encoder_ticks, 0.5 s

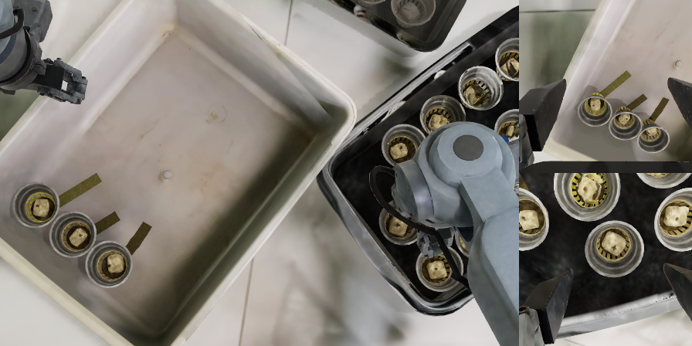R joints -24 46 -41 88 144 3 70, 400 -220 117, 0 -1 -100, -75 -66 0, 71. L joints 35 -33 25 -111 -136 28 -79, 348 243 215, 4 1 -100, 25 -97 0, 77. Camera 191 -98 1189, 17 7 -98, 39 -92 0
1774,2574,1585,3045,3682,2079,2843,71,2443,1672,2332,790,495,2371,1154,77

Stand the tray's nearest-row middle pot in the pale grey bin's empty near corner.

1759,2603,1573,2985,3666,2066,2802,72,2443,1672,2332,790,495,2371,1154,76
